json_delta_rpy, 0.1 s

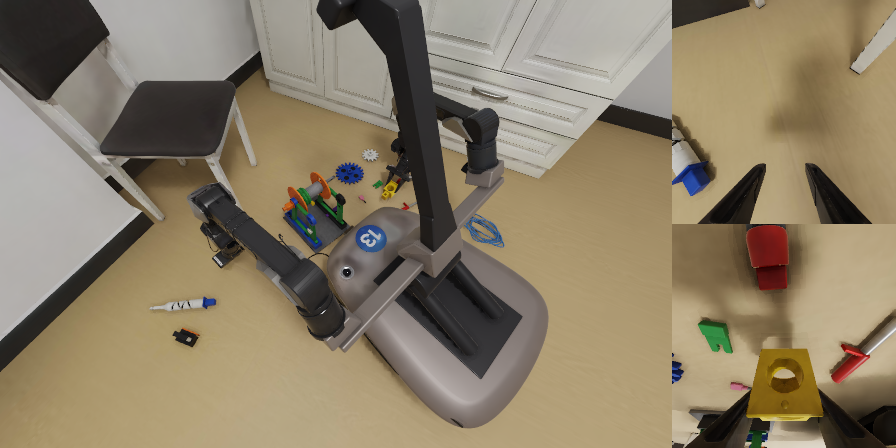R 221 -335 62, -3 57 -82, -100 -7 -1, 44. L 407 379 101, 27 7 -96, 7 -100 -6, 40. Camera -182 429 1061, 38 -38 -85, -71 -71 0

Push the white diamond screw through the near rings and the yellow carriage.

{"right": {"grip": 0.00}, "left": {"position": {"x": -2.6, "y": 10.0, "z": -3.1}, "rotation": {"roll": -0.1, "pitch": -0.9, "yaw": 3.7}}}
